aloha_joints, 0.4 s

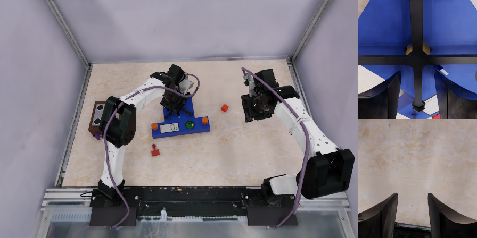R joints 12 77 69 -57 1 1, 281 -249 170, 39 7 -92, 19 -98 0, 40. L joints -31 122 100 -51 4 8, 386 75 67, 21 -20 -96, -63 -77 3, 47. Camera -169 10 967, 49 4 -87, 0 -100 -4
[-0.534, 2.126, 1.740, -0.885, 0.066, 0.141, 0.53, 0.214, 1.346, 1.198, -0.992, 0.023, 0.012, 0.46]

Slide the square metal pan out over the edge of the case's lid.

[-0.484, 2.063, 1.869, -1.070, 0.091, 0.138, 0.53, 0.214, 1.346, 1.198, -0.992, 0.023, 0.012, 0.45]
